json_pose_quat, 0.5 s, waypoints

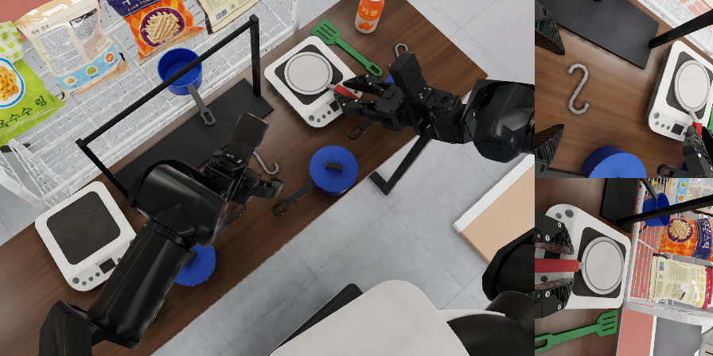R 455 -410 74, 82 14 -56, 17 -99 1, 30. L 452 -169 52, 18 -51 -84, -95 -33 -1, 85. Camera 174 47 1040, 24 -21 -95, -66 -75 0
{"right": {"position": [0.455, -0.410, 0.074], "rotation": [0.036, -0.880, -0.079, -0.467], "gripper": 0.030}, "left": {"position": [0.452, -0.169, 0.052], "rotation": [0.161, 0.781, -0.557, 0.231], "gripper": 0.085}}

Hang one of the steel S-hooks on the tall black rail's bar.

{"right": {"position": [0.416, -0.417, 0.112], "gripper": 0.032}, "left": {"position": [0.462, -0.192, 0.018], "rotation": [0.160, 0.782, -0.556, 0.233]}}
